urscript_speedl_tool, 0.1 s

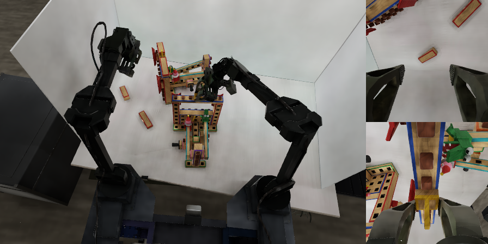R 67 757 565, -47 88 1, -3 -1 -100, 31. L -206 692 660, -4 97 23, -28 21 -94, 61. Camera 996, 1 87 50, 100 -1 0

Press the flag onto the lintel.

speedl(in_tool([0.000, 0.000, 0.000, 0.00, 0.00, 0.00]), a=5) # right
rq_move(255) # right
speedl(in_tool([-0.050, -0.014, 0.028, -0.05, -0.03, 0.17]), a=5) # left
rq_move(26) # left
